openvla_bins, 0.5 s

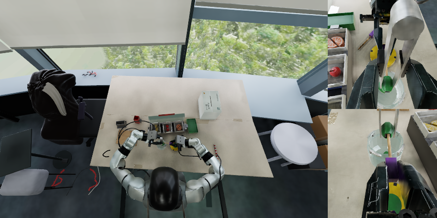R 50 231 964, -88 15 46, 8 -89 45, 12. L -14 201 911, 90 27 35, -8 87 -48, 28. Camera 1050, -1 -43 -90

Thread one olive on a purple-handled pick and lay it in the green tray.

117 127 129 128 128 128 0 128 128 128 128 128 128 55
